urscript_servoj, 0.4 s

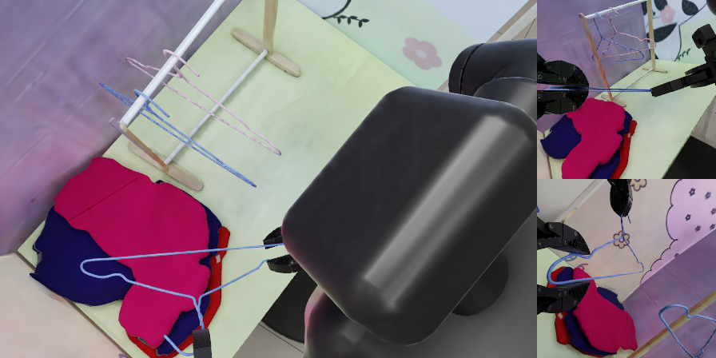R joints 48 -22 35 -108 -23 -22 22, 125 70 226, 62 78 -8, 58 -52 -62, 45. L joints 76 7 65 -150 -63 -64 0, 139 245 355, 62 -53 -59, -27 56 -78, 4. Camera 127 76 1012, 11 -16 -98, -82 -58 0
servoj([0.8298, -0.3893, 0.6174, -1.8832, -0.4004, -0.3877, 0.3811]) # right
rq_move(146) # right
servoj([1.3328, 0.1274, 1.1376, -2.6193, -1.1049, -1.1092, -0.0028]) # left
rq_move(245) # left

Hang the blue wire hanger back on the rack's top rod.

servoj([0.8339, -0.3900, 0.6181, -1.8904, -0.3948, -0.3848, 0.3785]) # right
rq_move(255) # right
servoj([1.3323, 0.1274, 1.1378, -2.6193, -1.1049, -1.1078, -0.0028]) # left
rq_move(152) # left
